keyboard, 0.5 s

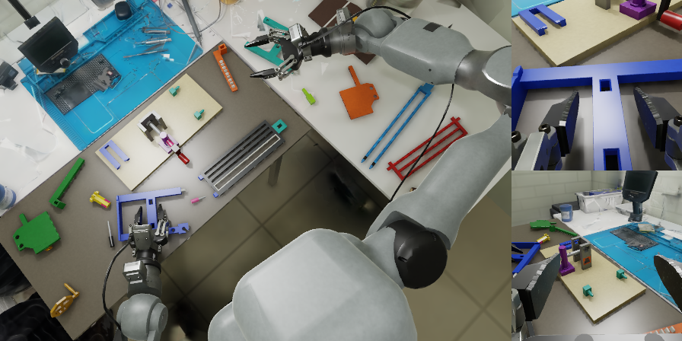R -14 862 508, -97 17 -16, -16 0 99, 81. L -276 1052 184, -12 49 86, 99 -1 14, 47. Camera 1074, 0 96 26, 100 0 0

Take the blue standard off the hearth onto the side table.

R> x1 L> d3 r14 s24
